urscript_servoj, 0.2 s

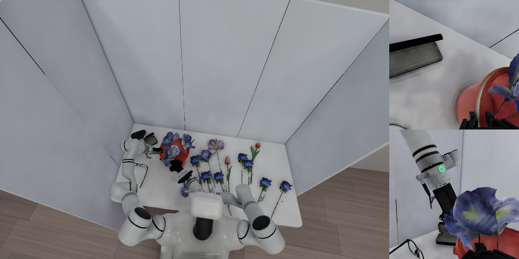R joints 53 126 -162 -61 -56 43 112, 410 189 183, 72 66 -22, 68 -73 6, 0. L joints -40 -98 67 60 134 85 -189, 473 270 157, 35 -31 -89, 16 -91 38, 21. Camera -92 32 1361, 53 2 -85, 5 -100 1
servoj([0.9176, 2.2069, -2.8192, -1.0712, -0.9793, 0.7424, 1.9484]) # right
rq_move(255) # right
servoj([-0.6907, -1.7084, 1.1769, 1.0416, 2.3387, 1.4874, -3.3009]) # left
rq_move(169) # left

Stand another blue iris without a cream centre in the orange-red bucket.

servoj([0.9157, 2.2065, -2.8203, -1.0741, -0.9791, 0.7439, 1.9464]) # right
rq_move(90) # right
rq_move(255) # left
